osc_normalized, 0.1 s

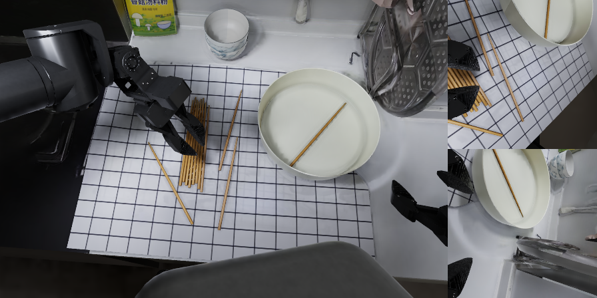R 379 -343 128, 79 21 -57, 27 -96 2, 92. L 420 108 93, -28 -52 -81, -86 51 -3, 21. Camera 147 28 771, 37 3 -93, 8 -100 0

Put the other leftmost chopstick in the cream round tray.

[0.000, 0.000, 0.000, 0.000, 0.000, 0.000, -1.00, -0.032, 0.110, -0.023, 0.008, 0.005, -0.154, 0.53]
